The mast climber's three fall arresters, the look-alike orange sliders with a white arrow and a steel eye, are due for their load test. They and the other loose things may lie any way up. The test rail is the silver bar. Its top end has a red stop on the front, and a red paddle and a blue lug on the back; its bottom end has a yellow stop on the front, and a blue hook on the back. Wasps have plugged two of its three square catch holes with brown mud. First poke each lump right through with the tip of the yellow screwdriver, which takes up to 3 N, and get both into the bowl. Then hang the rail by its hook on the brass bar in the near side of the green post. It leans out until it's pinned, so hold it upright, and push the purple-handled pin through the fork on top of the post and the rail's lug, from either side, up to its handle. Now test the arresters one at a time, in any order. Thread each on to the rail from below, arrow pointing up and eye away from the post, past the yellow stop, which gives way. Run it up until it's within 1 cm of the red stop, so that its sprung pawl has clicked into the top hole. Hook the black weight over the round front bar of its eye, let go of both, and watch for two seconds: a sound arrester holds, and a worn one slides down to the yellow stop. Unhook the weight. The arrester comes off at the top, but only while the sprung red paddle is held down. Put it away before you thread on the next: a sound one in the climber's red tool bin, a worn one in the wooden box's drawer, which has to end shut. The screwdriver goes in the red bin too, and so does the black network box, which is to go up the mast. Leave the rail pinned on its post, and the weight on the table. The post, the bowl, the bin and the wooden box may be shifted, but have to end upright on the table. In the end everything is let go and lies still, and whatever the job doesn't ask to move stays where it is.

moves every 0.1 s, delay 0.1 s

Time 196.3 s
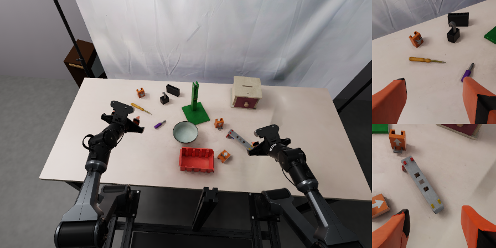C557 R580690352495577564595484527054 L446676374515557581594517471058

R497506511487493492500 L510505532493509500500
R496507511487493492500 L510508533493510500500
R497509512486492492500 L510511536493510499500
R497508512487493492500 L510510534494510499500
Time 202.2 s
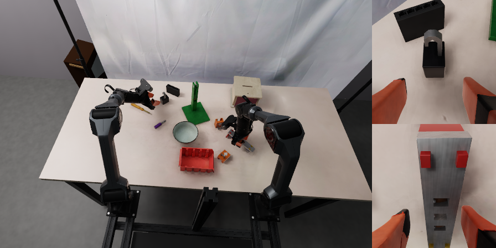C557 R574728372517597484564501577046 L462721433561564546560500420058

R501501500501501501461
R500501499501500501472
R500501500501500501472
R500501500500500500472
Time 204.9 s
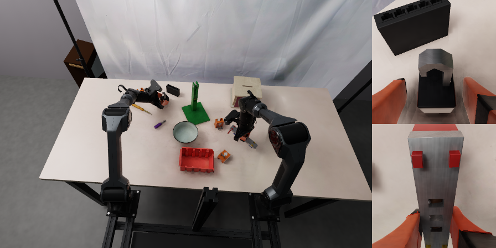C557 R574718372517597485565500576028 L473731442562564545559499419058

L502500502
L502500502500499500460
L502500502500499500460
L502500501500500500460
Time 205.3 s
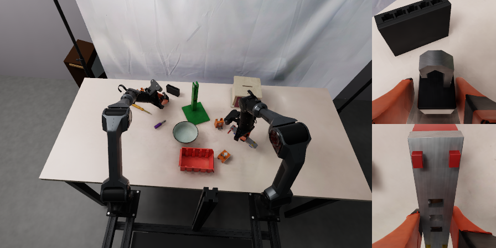C557 R574718372517597485565500576028 L473731442562564545559499419037

L501500501500500500471
L500500501500500500471
L500500500500500500471
hold
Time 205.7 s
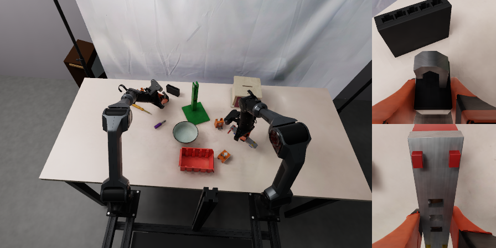C557 R574718372517597485565500576028 L473731442562564545559499420031

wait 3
R514500500 L501489500
R529500499501500501490 L501479499
R539500498 L501472499
R544501496 L507467495500501501490
R545501495 L513462493
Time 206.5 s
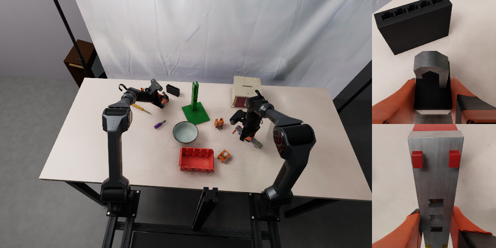C557 R582717371515598485565502576028 L473731441561566544561497420031

R543501495 L518458492501502501490
R543501492 L527458488501502501490
R544501489502500498490 L532460484500502502490
R543502488 L534464482499501503490
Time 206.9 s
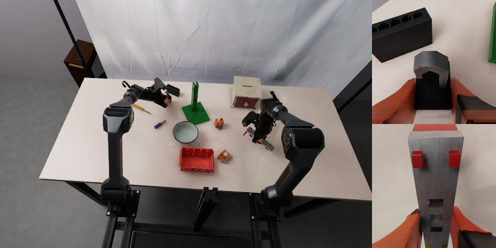C557 R595717368514598485566502575028 L479726437560569540560495420031

R541502486 L534466480499501503490
R540502484 L532467479500500504490
R540502482 L531467479501499504490
R528502488 L519470489503499502490
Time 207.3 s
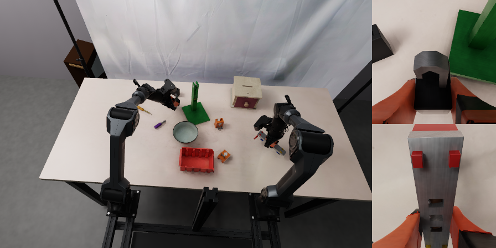C557 R608717363515598485566502575028 L490722428557575534558493419031

R527502486 L519469488503499502490
R529502482500498498490 L521468484503499502490
R535503477 L524466480503497503490
R535503474 L527464477504498503490
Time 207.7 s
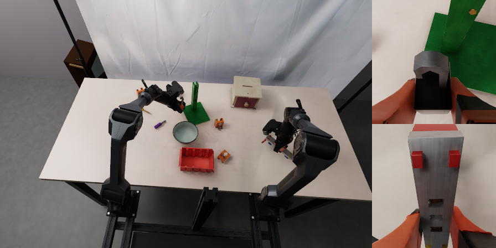C557 R616717357515598485566501575028 L498719420554578531558493419031

R533503473 L529463475505499502490
R531503473 L528463475506499502490
R521502482 L516468487506498501490
R516502486 L518469490507498500490
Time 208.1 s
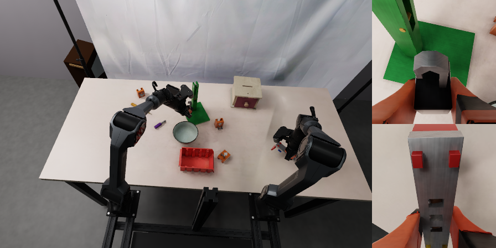C557 R626717348515598485566502575028 L507715409550581529558494418031

R513502488500499498490 L522469488508498500490
R513503488 L522468488508497500490
R509503491 L531471495509498499490
R506502495 L538475502509498498490
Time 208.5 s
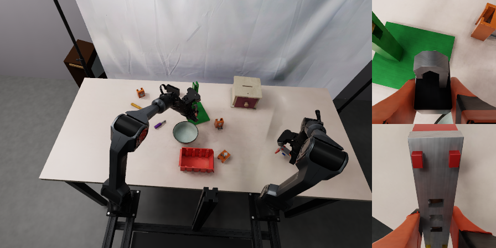C557 R629718345515598485566502575028 L514712402547583530559497419031

R504502498 L538477509510498497490
R504502498 L540481513510498496490
R504502498 L541484514510499496490
R503502498 L543485514510499495490
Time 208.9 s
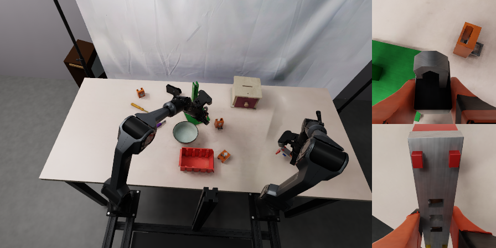C557 R629718344516598485565501576028 L526713400546582533559499419031

R503501499 L530482514509499495490
L532480511509499495490
L538479510510499494490
L544479510510499493490
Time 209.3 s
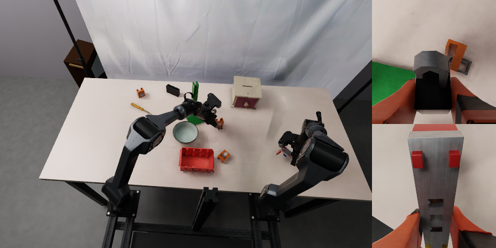C557 R630718344517597485565501576028 L537716400547582534559500419031

L533477510510500493490
L535477506509500493490
L538479504509500492490
L544481504510500492490
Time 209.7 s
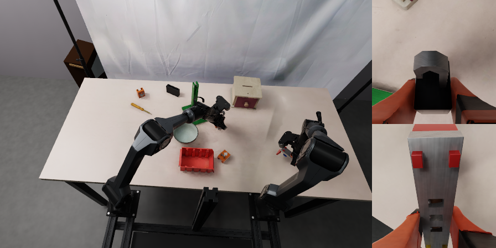C557 R630718344517597485565501576028 L548718398549579536559501419031

L532480505509500493490
L533483500508501493490
L536485496507502493490
L543485495507502492490
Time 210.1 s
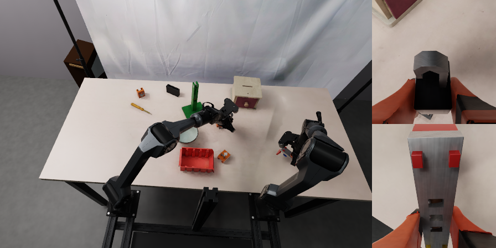C557 R630718344517597485565501576028 L558719397552576539559502419031

L532484498507501493490
L532484494507501492490
L536480493508502491490
L544473495509502488490
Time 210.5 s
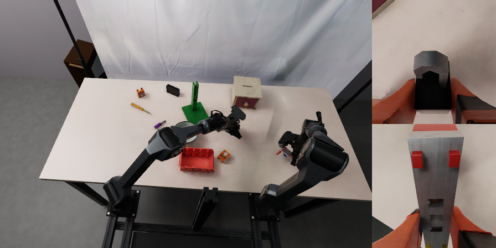C557 R630718344517597485565501576028 L567726390552576538557501418031

L548469493509502486490
L547469490509503486490
L540469491509503487490
L531475496508502489490
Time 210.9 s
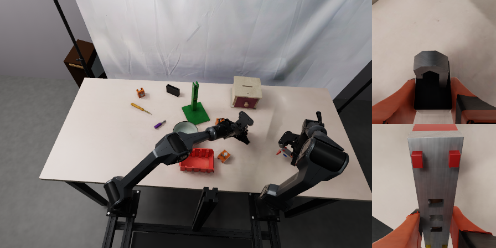C557 R630718344517597485565501576028 L578729385557573539557500418031

L524479501508502490490
L518478506507501490490
L513480509507501491490
L510484508506501493490
